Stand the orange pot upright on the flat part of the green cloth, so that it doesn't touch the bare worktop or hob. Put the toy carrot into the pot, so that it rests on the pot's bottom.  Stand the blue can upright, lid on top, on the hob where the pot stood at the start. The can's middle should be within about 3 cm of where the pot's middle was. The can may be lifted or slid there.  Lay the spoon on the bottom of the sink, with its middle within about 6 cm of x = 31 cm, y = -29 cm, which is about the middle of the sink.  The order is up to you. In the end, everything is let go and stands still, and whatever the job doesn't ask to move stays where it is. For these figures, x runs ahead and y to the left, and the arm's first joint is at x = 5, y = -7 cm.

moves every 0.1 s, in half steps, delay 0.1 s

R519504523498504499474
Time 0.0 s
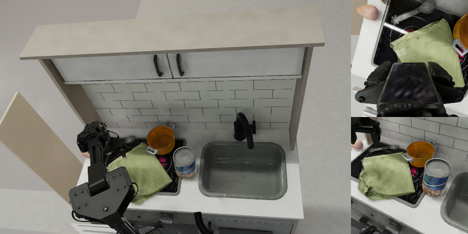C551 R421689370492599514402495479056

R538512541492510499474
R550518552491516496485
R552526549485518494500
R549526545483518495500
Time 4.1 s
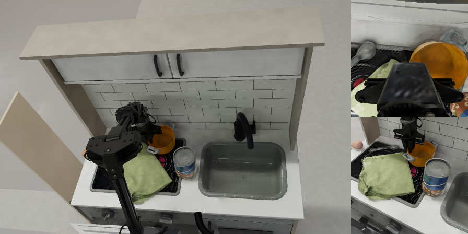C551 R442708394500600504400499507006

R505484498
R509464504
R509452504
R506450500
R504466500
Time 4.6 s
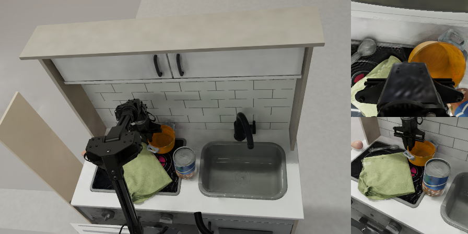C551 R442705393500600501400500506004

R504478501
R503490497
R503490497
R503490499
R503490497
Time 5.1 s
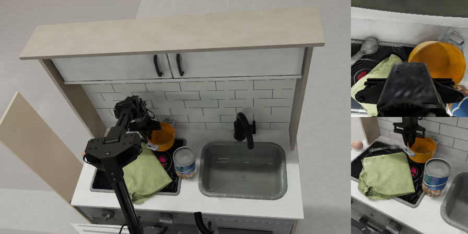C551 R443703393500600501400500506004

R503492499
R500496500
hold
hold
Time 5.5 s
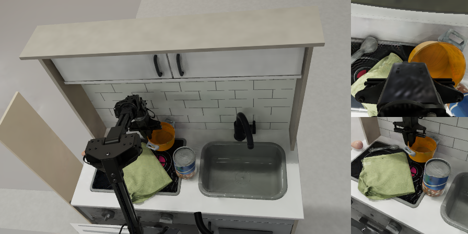C551 R443702393500600501400500506004

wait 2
R487490484500496500497
R474482468500492500497
R460482454503480499497
R450494441500470496497
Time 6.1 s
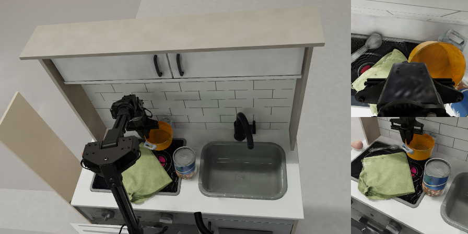C551 R440699390500600503400500502004

R466500456500478496497
R469502460501476496497
R463506453503470497497
R469506464505476498497
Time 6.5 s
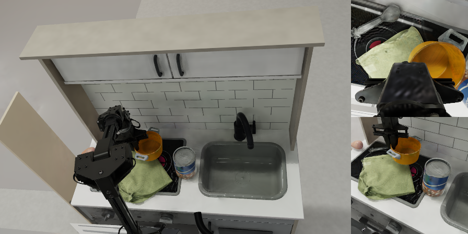C551 R433698380502600499401502485004

R472508472505476498497
R476512473505474498497
R471514469505474498497
R483510484504486500497
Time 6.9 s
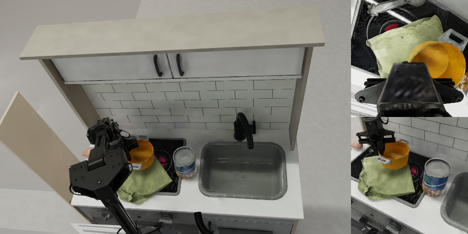C551 R427700373504600501405504469004

R492514493504492500497
R493520497504492500497
R493524495503492499497
R493522495503492499497
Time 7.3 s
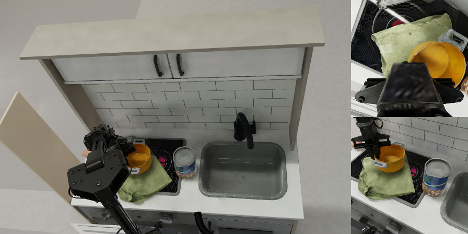C551 R426701371505600502407505463004

R495518496504492500497
R497516497502494501497
R496516500
R497520501
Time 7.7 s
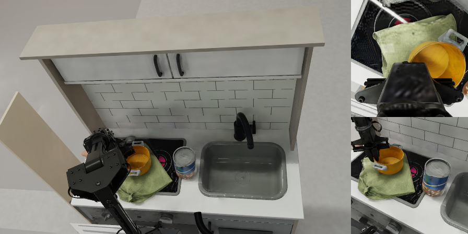C551 R425703370505600503408506460004

R497518501
R498512499504500501527
R498512499504500501527
R498510499502498501520
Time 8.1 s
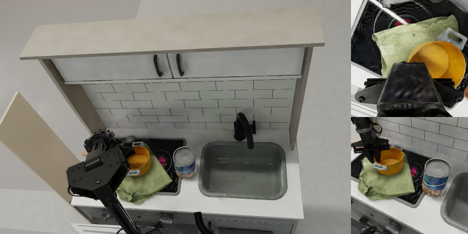C551 R425705370504600504409506460018

R497508501
R497508501
R497508501
R498504499
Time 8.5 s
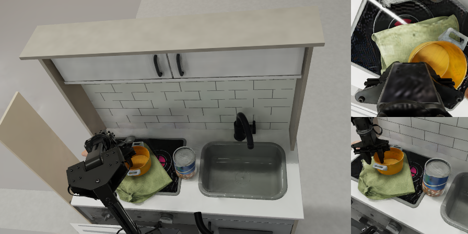C551 R425705370504600505409506460030

hold
hold
hold
hold
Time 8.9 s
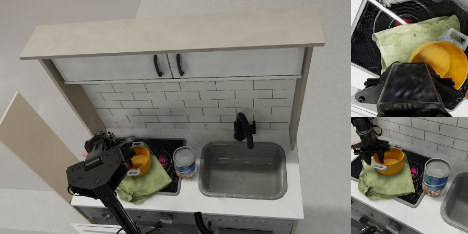C551 R425706370504600505409506459030

R496472505
R494444509
R516442493498500499518
R534448479500500500518
R555464470498504499511
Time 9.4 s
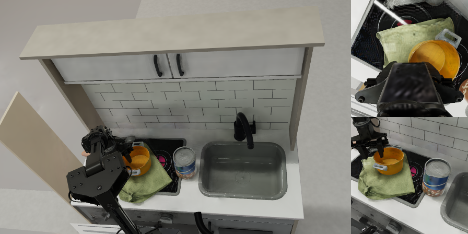C551 R425699370504600506410506457042

R570474465
R572478464
R546484475
R547488480501500503500
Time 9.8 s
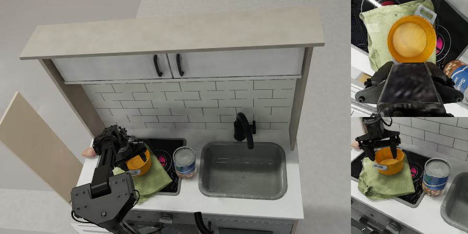C551 R437694365505600507409507458048

R561486477506494507500
R575484474511498511500
R545488484507502509500
R545490490511500511500
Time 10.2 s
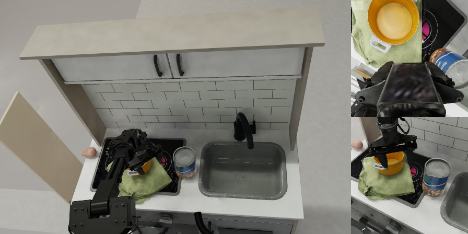C551 R449692361502600509412506453048

R556488488516492515500
R575486485517496516500
R550490492512500509500
R547494495512500509500
